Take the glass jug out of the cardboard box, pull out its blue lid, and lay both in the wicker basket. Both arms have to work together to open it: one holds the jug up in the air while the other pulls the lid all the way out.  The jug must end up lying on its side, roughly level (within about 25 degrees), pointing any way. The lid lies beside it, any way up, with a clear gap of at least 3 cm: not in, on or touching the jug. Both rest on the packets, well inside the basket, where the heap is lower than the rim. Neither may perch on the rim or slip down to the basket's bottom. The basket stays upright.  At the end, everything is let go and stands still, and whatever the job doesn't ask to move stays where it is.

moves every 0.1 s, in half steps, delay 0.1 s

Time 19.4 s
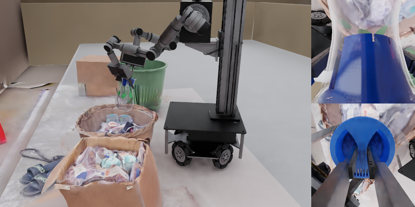C520 R457635727478594474591529528014e528588782 L457648727533587536426500567081e497583677 E500548

R507474507
R507470509e490502513
R509468511e488502516
R512464515
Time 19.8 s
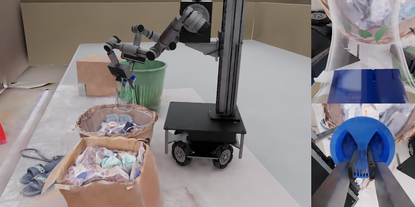C520 R458629728477594473591530528014e527588783 L457648726533588536426500567081e497583676 E500548

R514456516
R514448514
R509458511
R507470509
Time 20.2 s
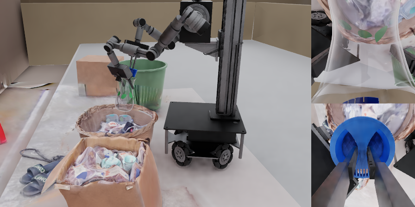C520 R461620732477594474591530528014e526587784 L457648727533588536426500567081e497583676 E500548

R505486505
hold
hold
hold
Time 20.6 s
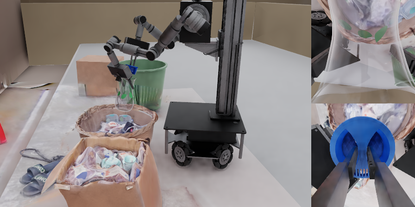C520 R461617733477594474591530528014e525587784 L457648727533588536426500567081e497583676 E500548

R508500517 L498500498
R516502534 L498500498500502502490
R520504548 L494502499499510506490
R523504556 L491504495497516508490
R528506563 L485502494496522513490
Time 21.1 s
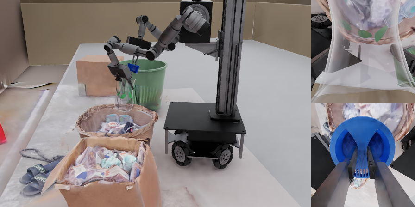C520 R465616740477594474591531528014e527590787 L456648726532589533430499571081e496582676 E500548

R530508567 L483504492494528517490
R523514560 L479504491492532519490
R516518548502500500490 L479506491492536519490
R508526533504500500490 L477504491493536521490
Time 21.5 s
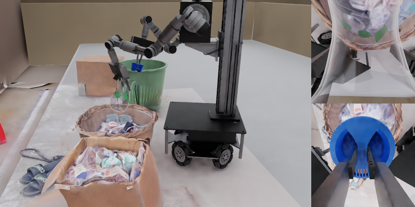C520 R471619754477594474591530528014e530597794 L452650724526594521451495587081e494580677 E500548

R503532522 L476504489493536521490
R495536509504500498490 L476506489492536519490e493500491
R488542499506500497490 L477506491492536519490e495504489
R485544494506500497490 L476506489493538521490
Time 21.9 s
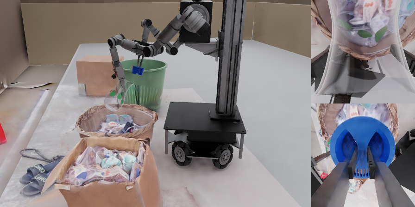C520 R470626757478595476591528529014e532600797 L448650722516598509478494597081e493579676 E500548

R485546494506500497490 L476506489493536521490
R485544494506500499490 L477510491494536519490
R485544492506500497490 L475514493494538519490
R485544494 L471518494494538519490
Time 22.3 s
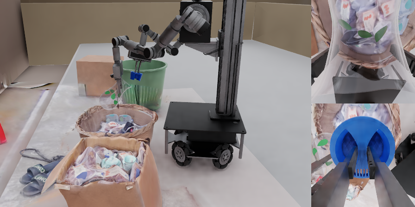C520 R467635756480596480592526530014e533600797 L443652720504600503504497600081e494581675 E500548

R483544494504500500490 L467522494496538517490
R485546494506500497490 L463528495498538516490
R485544492506498497490 L461532495498538514490
R485544492506498497490 L461534497498540514490
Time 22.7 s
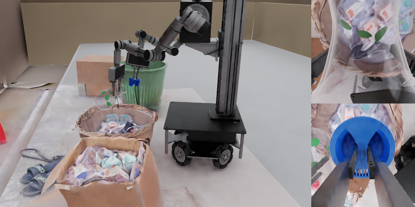C520 R464645754482597484592522531014e533600797 L436658719492600501533502594081e494584672 E500548

R485544494506500497490 L460534499500540514490
R485544494506500499490 L461536497500538514490
R483544492506500499490 L461534497498538514490
R483544492506500497490 L460536499498540514490
